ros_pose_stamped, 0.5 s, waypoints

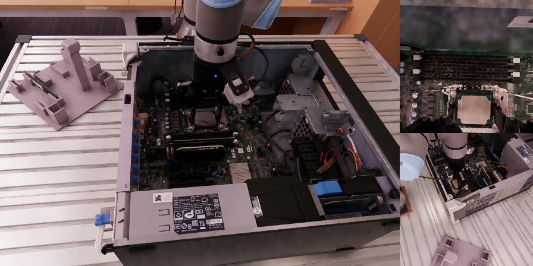R 328 -31 22, 0 0 -100, 0 100 0, 58. Camera 738 -127 483, -60 13 -79, 12 99 7
pose: {position: {x: 0.3281, y: -0.0310, z: 0.0218}, orientation: {x: -0.001, y: 1.000, z: 0.000, w: 0.001}}
gripper: {position: 0.0580}

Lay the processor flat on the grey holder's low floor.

pose: {position: {x: 0.3270, y: -0.0308, z: 0.0131}, orientation: {x: -0.001, y: 1.000, z: 0.001, w: 0.000}}
gripper: {position: 0.0575}
